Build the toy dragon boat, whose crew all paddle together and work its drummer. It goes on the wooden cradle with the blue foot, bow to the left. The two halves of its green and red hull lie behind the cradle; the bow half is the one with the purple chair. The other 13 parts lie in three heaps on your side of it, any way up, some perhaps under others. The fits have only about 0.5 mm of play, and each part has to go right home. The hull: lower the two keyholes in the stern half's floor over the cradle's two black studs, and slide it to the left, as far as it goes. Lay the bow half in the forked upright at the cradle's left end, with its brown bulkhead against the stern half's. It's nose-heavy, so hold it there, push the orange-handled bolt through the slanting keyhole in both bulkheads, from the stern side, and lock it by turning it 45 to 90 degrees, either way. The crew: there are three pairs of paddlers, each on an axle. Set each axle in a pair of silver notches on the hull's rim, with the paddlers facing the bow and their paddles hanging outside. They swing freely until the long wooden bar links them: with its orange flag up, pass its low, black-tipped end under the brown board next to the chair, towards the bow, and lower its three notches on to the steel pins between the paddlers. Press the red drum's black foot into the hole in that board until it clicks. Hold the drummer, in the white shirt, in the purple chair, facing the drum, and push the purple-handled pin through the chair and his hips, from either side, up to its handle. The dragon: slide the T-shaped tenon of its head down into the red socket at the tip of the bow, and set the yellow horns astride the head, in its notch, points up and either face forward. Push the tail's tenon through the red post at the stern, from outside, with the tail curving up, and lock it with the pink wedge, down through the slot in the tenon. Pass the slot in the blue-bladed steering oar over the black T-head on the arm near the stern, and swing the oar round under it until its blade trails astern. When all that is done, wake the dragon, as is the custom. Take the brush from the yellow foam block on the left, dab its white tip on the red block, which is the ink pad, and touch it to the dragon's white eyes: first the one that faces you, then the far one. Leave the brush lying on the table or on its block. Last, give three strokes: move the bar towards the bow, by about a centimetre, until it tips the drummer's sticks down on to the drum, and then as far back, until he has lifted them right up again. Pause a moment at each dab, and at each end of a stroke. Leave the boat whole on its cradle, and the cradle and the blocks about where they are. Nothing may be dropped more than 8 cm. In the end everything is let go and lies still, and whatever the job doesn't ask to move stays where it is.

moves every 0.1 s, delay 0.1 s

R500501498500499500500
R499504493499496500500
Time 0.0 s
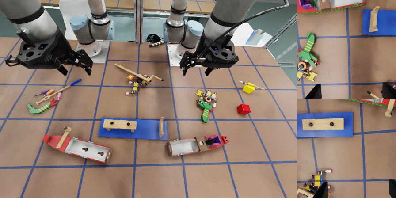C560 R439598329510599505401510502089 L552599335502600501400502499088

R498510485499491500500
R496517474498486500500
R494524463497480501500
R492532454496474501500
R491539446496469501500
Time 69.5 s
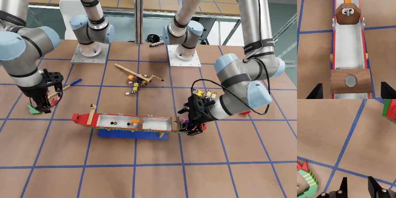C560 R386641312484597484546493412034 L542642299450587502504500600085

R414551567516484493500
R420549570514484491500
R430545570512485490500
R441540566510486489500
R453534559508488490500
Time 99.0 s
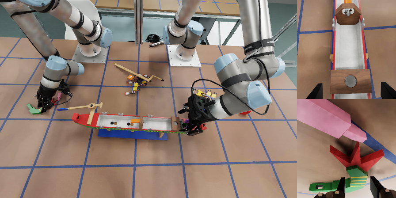C560 R354674325451571450571500430040 L542642299450587502504500600085

R499500500499500500460
hold
R500500501500500500470
R500500501500500500478
R500500501500500500478
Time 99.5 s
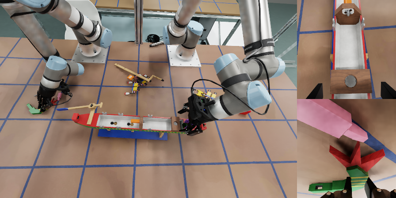C560 R354674324451571449571500430023 L542642299450587502504500600085

R500500500500500500478
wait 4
R500498500
R500496500
R500490500
R500484500
R500479500
R500479500
R500484500
R500489500
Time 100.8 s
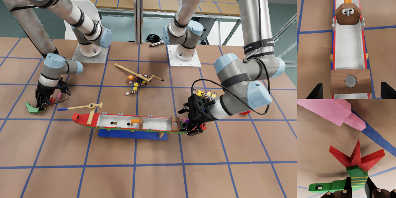C560 R354670325451571450571500430023 L542642299450587502504500600085

R500494500
R500496500
R500497500
hold
hold
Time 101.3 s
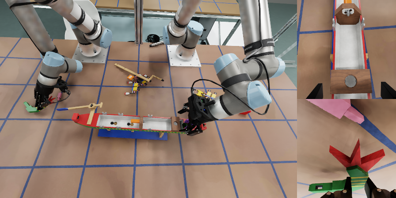C560 R354668325451571449571500430023 L542642299450587502504500600085

hold
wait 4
R501499498499502498490
R503497496497504496490
R504494494494507493490
R506490490491510489490
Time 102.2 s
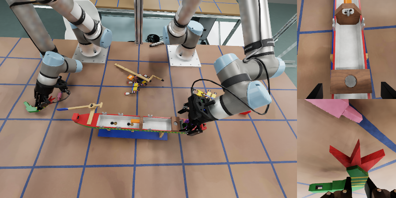C560 R354668324451571450570497429023 L542642299450587502504500600085

R508487488488512486490
R510484486486515483490
R512481484484517480490
R514479483483519477490
R516476482481521475490
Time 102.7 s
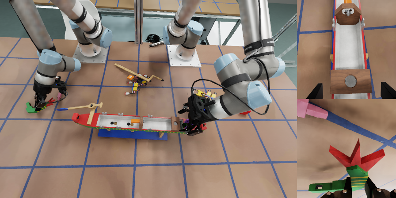C560 R356664321455572447559479422023 L542642299450587502504500600085

R517474481481523472490
R519471481480525470490
R520469482480526468490
R522467482480527467490
R523466483481527466490
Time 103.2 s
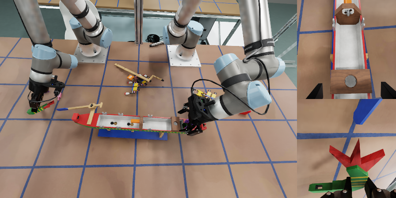C560 R362656316462573443529450418023 L542642299450587502504500600085

R523465484482527466490
R524465486483527465490
R524464487484527465490
R524464489485526465490
R524465490486526466490
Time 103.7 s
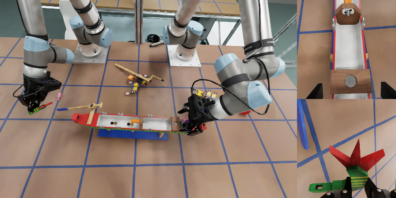C560 R368646311471573438485433428023 L542642299450587502504500600085

R524466492487525468490
R523468493489523469490
R522470495490521472490
R520472496491519474490
R517475497493517477490
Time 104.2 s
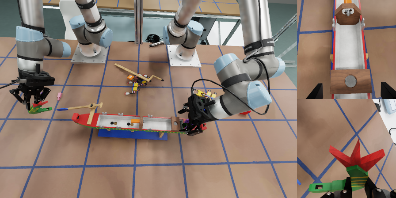C560 R375637309480573435446436445023 L542642299450587502504500600085

R515479498494514480490
R512483498496511484490
R509487499497508489490
R506492499498505493490
R503495499499503496490
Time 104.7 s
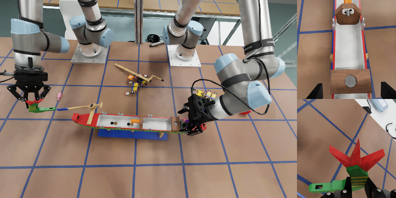C560 R380631308485573433428445457023 L542642299450587502504500600085

R502497499
R501498499
hold
hold
R501500499499501499490
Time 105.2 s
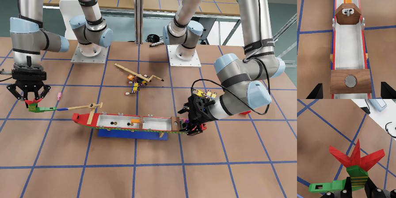C560 R380630308485573433425447459023 L542642299450587502504500600085

R503502499499503495490
R507504498497507490490
R511508497496511484490
R515511496496516478490
R519514496495519473490
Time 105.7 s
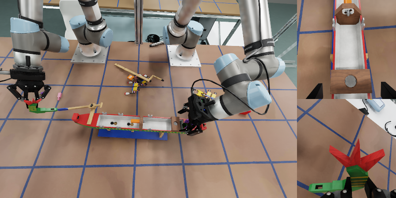C560 R382630307487572432418453466023 L542642299450587502504500600085

R521515496495522469490
R523516496495523466490
R523516496496523466490
R523515497497522467490
R521514498497520469490
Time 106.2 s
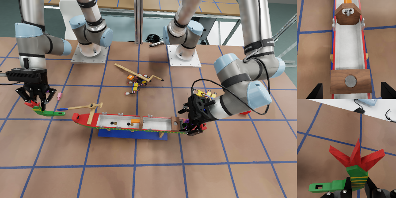C560 R388634306494571430403479486023 L542642299450587502504500600085

R518512498498517474490
R513509499499513480490
R509507500500509487490
R505505500500505493490
R503504501500502496490
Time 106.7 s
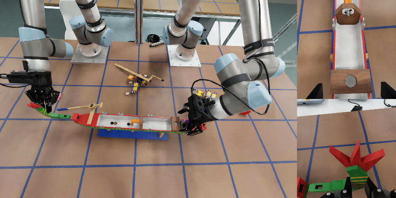C560 R393637305501570429400505504023 L542642299450587502504500600085

R501503501
R501503501
R500502501
hold
hold
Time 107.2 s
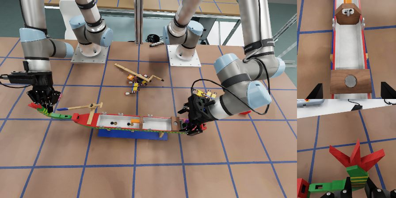C560 R394637305502570429400507504023 L542642299450587502504500600085

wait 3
R502500500
R503500499
R505500499
R506499499
R507499499
R506499499
R506499499
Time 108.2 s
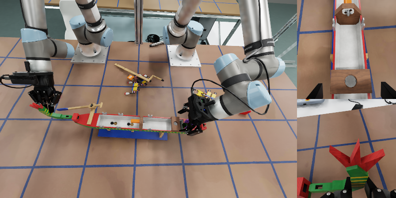C560 R395638305502570429400506504023 L542642299450587502504500600085

R505499499
R505499499
R504499499
R504499499
R504499499
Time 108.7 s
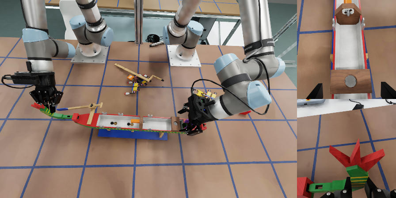C560 R396637305501570429400506504023 L542642299450587502504500600085

R504499499
R504499499
R504499499
R504499499
R504499499
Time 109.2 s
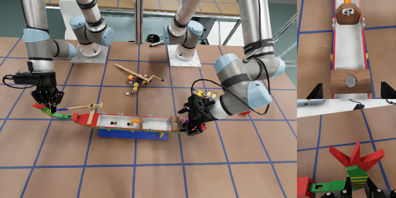C560 R397637305501570429400506504023 L542642299450587502504500600085

R504499499
R504499499
R503499499
R502499499
hold
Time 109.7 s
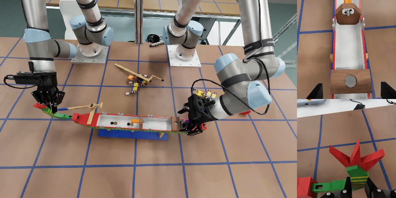C560 R398637305501570429400506504023 L542642299450587502504500600085

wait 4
R503500500
R506500500
R509501500
R511501500
R512501500
R512501500
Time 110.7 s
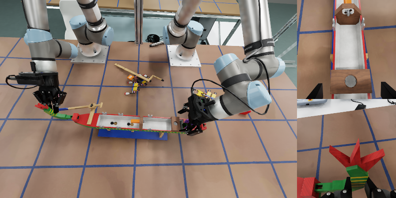C560 R401637305502570429400507504023 L542642299450587502504500600085

R509501500
R508500500
R508501500
R507501500
R507501500
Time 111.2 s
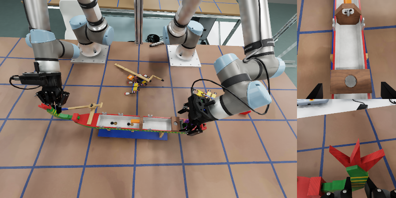C560 R403637305502570429400507504023 L542642299450587502504500600085

R507501500
R507501500
R506501500
R506501500
R505501500
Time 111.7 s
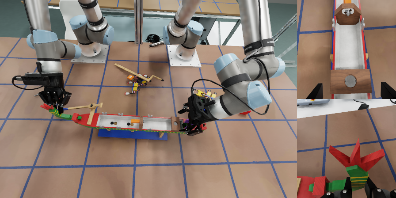C560 R405637305501570429400506504023 L542642299450587502504500600085

R505501501501500499490
R504501501
R504501501
R504501501
R504501501
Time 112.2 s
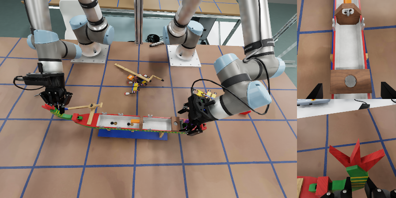C560 R407638305502570429400507504023 L542642299450587502504500600085

R504501501
R504501501
R505501501
R505501501
R505501501
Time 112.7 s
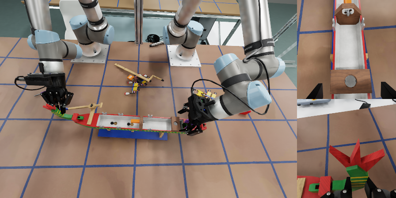C560 R408638305502570429400507504023 L542642299450587502504500600085

R503501500
R502501500
hold
hold
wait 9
R502501501500500500514
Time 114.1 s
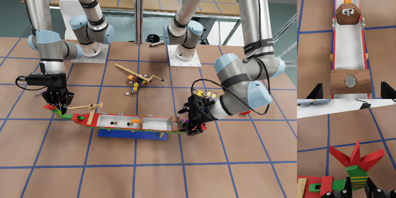C560 R408638305502570429400507505023 L542642299450587502504500600085

R501501501500500500514
R501501501500500500514
R501501501500500500514
R501501501501500500514
hold
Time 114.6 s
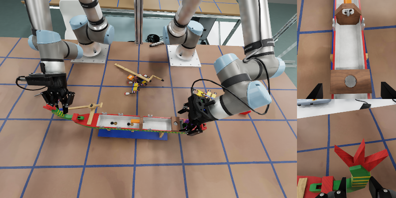C560 R409637305502570429400507505037 L542642299450587502504500600085

hold
hold
hold
R500498499
R500498499
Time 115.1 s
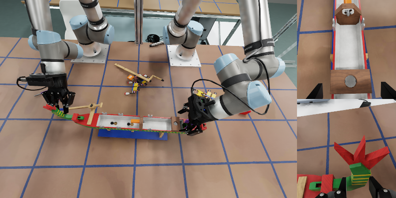C560 R409638305502571430400507505037 L542642299450587502504500600085

hold
R500497502
R500496504
R500493508
R500490512
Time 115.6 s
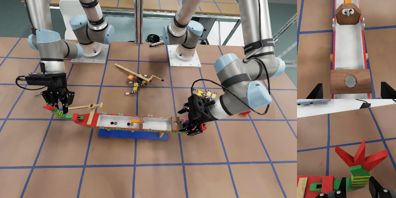C560 R409637305501571429400507505037 L542642299450587502504500600085

R500488515
R500486517
R499485518
R499488514
R499492510
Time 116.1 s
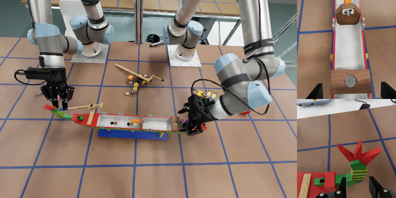C560 R409632310501571429400507505037 L542642299450587502504500600085

R500496506
R500499503
R500501502
hold
hold
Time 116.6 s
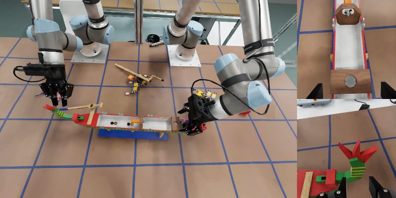C560 R409631311501571429400507505037 L542642299450587502504500600085

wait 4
L506502499500497499500
L523507497501490497500
L548514495503479494500
L576521495504466492500
L600526497505455490500
L616529502506446489500
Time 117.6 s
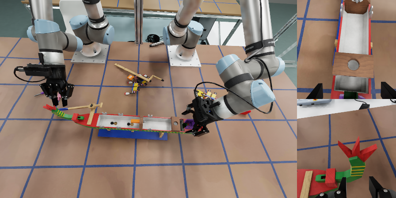C560 R409632311502571430400507505037 L555645297455589495485498599085

L623529508505441489500
L620526513505442491500
L606522516503448492500
L582516515502459495500
L555510511501472496500
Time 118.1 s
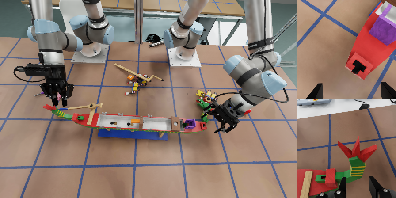C560 R409632311501571430400507505037 L589653300472594478434497575085

L532505507500483498500
L517502504500491499500
L508500502500496500500
L504500501
L502500501
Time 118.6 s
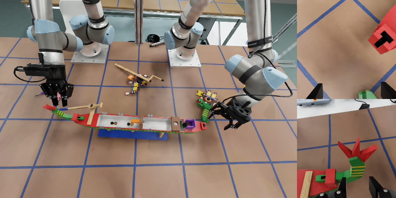C560 R409632311501571430400507505037 L597655302477594475424498565085

hold
hold
hold
L503504517503496499500
L510514556509488498500
L515524595515479496500
